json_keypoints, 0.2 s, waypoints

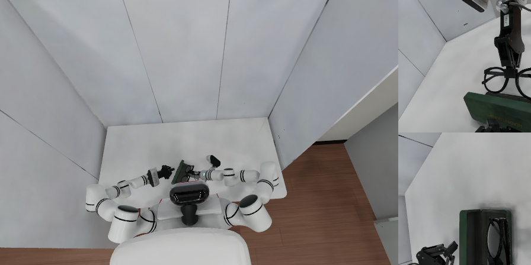R 304 17 78, 29 67 -68, -26 -62 -74, 4. L 346 115 73, 44 -75 -50, -85 -16 -50, 0. Camera -107 -34 1363, 48 -3 -88, -7 -100 -1
{"right": {"points": [268.7, -64.4, 158.8, 307.1, 24.1, 86.5, 300.6, 8.9, 68.5]}, "left": {"points": [294.1, 204.0, 133.1, 337.9, 112.9, 67.7, 354.9, 116.1, 77.7]}}

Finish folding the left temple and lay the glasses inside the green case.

{"right": {"points": [268.7, -65.4, 158.1, 306.3, 21.7, 83.8, 300.9, 9.0, 69.0]}, "left": {"points": [294.2, 204.5, 132.6, 338.5, 113.5, 67.3, 355.5, 116.8, 77.3]}}
